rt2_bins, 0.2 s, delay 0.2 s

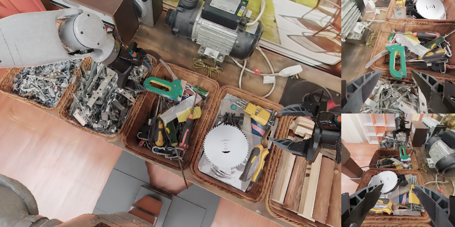R 421 -245 220, 0 74 -67, 100 0 0, 71. L 446 166 115, 16 -52 -84, -98 -18 -7, 69. Camera 185 -38 779, 26 12 -96, 41 -91 0

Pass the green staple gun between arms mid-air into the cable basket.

0 128 128 128 128 128 128 22 130 122 116 128 128 128 28
